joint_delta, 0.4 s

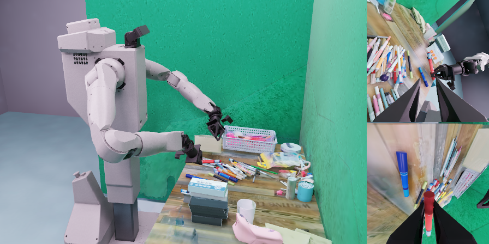R joints -42 -62 78 119 53 6 34, 460 -103 101, 40 50 -77, 12 80 59, 17. L joints 53 54 -80 -100 101 29 19, 536 31 191, 11 -92 -38, -55 -37 74, 33. Torso joints -301. Base. Head 0 60. Camera 583 -1675 898, -13 93 -34, 99 13 0

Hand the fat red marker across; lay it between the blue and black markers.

R457508511515389525750493 L500500500499500500500501 B500500500
